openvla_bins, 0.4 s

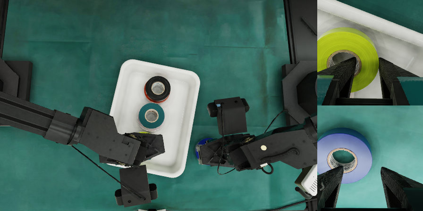R 166 119 627, -4 16 99, 99 -13 6, 42. L -66 114 633, -4 17 98, -99 15 -7, 24. Camera 676, 3 -16 -99

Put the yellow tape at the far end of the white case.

127 130 148 127 129 128 165 130 129 136 130 130 127 38
